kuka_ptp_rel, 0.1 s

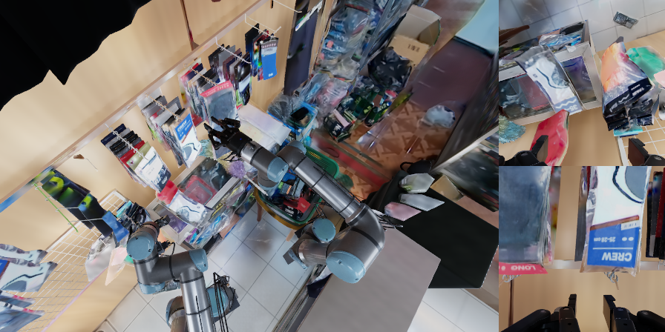R joints 105 -104 98 -173 -85 0, 497 -12 726, 94 34 -1, -34 94 0, 34. L joints 73 -126 112 -104 -83 -15, 376 364 426, 48 -2 -88, 1 100 -1, 88. Camera -45 150 1501, 37 -22 -90, -52 -86 0

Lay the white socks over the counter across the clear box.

R: PTP_REL {A1 1.64, A2 2.10, A3 -1.82, A4 -0.28, A5 -1.64, A6 0.01}
R: GRIP(33.7)
